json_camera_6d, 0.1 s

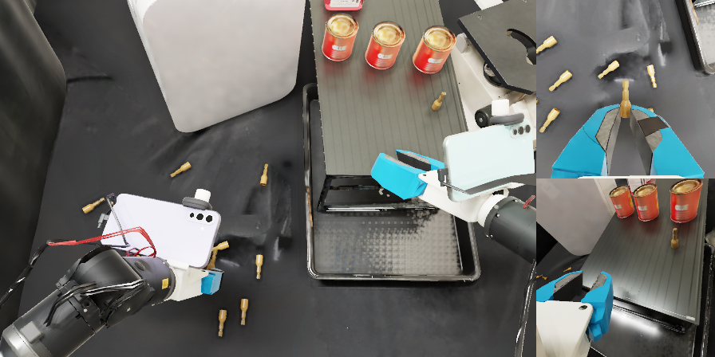R 190 -28 744, -43 -41 80, 90 -12 42, 26. L -97 155 787, 23 14 96, 94 21 -25, 11. Camera 886, 2 -40 -92
{"right": {"position": [0.190, -0.028, 0.744], "rotation": [0.073, -0.904, -0.421, 0.898, -0.125, 0.423], "gripper": 0.026}, "left": {"position": [-0.097, 0.155, 0.787], "rotation": [0.242, -0.966, 0.086, 0.944, 0.214, -0.252], "gripper": 0.011}}

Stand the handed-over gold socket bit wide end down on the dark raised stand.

{"right": {"position": [0.154, -0.006, 0.736], "rotation": [0.095, -0.915, -0.392, 0.851, -0.130, 0.509], "gripper": 0.027}, "left": {"position": [-0.071, 0.123, 0.764], "rotation": [0.316, -0.946, -0.075, 0.891, 0.323, -0.319], "gripper": 0.000}}
